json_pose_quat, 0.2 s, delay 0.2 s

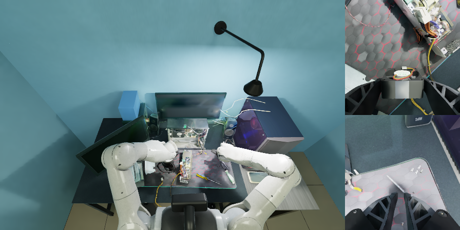R 462 -308 93, 40 -16 -90, -33 -94 2, 12. L 360 86 131, 0 0 -100, -77 -64 1, 54. Camera -50 56 1165, 65 -1 -76, -3 -100 -1
{"right": {"position": [0.462, -0.308, 0.093], "rotation": [0.048, 0.961, -0.162, 0.218], "gripper": 0.012}, "left": {"position": [0.360, 0.086, 0.131], "rotation": [0.002, 0.905, -0.426, -0.002], "gripper": 0.054}}

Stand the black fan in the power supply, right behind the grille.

{"right": {"position": [0.467, -0.312, 0.086], "rotation": [0.059, 0.950, -0.206, 0.227], "gripper": 0.011}, "left": {"position": [0.345, 0.069, 0.133], "rotation": [0.002, 0.925, -0.381, -0.002], "gripper": 0.014}}
